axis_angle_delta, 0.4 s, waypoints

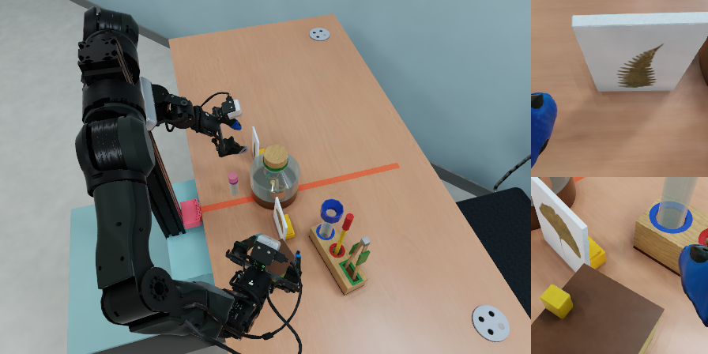R 240 -243 172, 63 69 -34, 74 -67 0, 80. L 244 135 105, 74 -4 -67, -5 -100 1, 79. Camera 122 -561 922, 15 55 -82, 96 -27 0

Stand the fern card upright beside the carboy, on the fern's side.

right position: 0.0 0.0 0.0; rotation: 0.56 -0.72 -0.40 0.1; gripper: 8.1
left position: -3.8 0.8 5.1; rotation: -0.07 -0.72 -0.69 14.2; gripper: 7.9
